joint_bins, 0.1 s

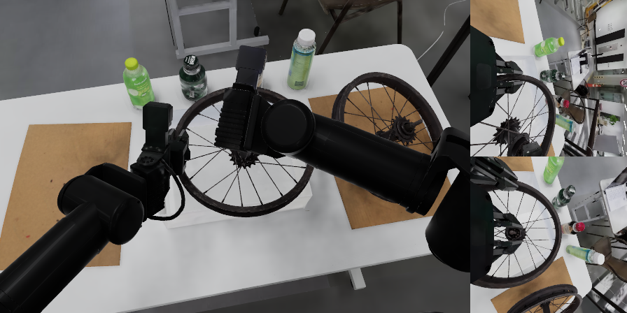R joints -64 -13 76 -68 -123 14 -77, 575 -29 174, 42 -14 -90, -32 -95 0, 30. L joints -42 32 -63 -79 65 20 26, 610 120 122, 79 -22 -58, -26 -96 0, 17. Camera 142 49 892, 46 -6 -88, -12 -99 0

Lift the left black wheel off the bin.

130 134 126 134 129 116 122 72 128 128 128 128 128 128 128 0
